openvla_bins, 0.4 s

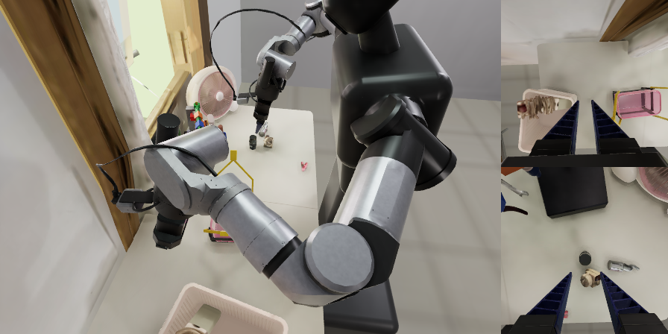R 27 -162 1163, -27 65 71, 13 -71 69, 56. L -179 163 644, -32 63 70, 13 -71 69, 26. Camera 828, 1 -70 -71

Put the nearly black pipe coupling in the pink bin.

122 141 143 128 127 128 140 128 128 128 128 128 128 67
